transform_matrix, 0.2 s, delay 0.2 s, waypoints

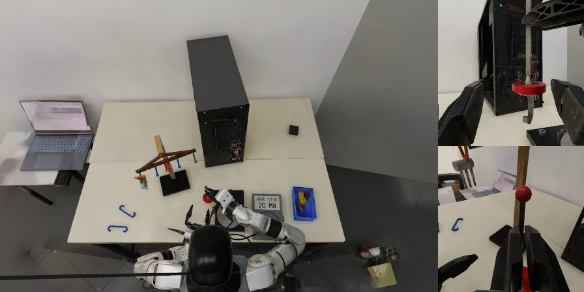R 295 29 215, 62 78 -6, 78 -62 5, 4. L 249 63 136, 86 -23 45, -25 -97 -1, 61. Camera -83 -37 1147, 53 2 -85, -1 -100 -3
right matrix: -0.003 0.782 0.624 0.295 0.079 -0.621 0.779 0.029 0.997 0.052 -0.059 0.215; gripper: 0.004
left matrix: -0.438 -0.252 0.863 0.249 0.101 -0.968 -0.231 0.063 0.893 -0.014 0.450 0.136; gripper: 0.061

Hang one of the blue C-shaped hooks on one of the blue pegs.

right matrix: -0.005 0.782 0.623 0.296 0.079 -0.620 0.780 0.029 0.997 0.053 -0.059 0.216; gripper: 0.000
left matrix: -0.430 -0.160 0.888 0.247 0.078 -0.987 -0.140 0.094 0.899 0.009 0.437 0.127; gripper: 0.062
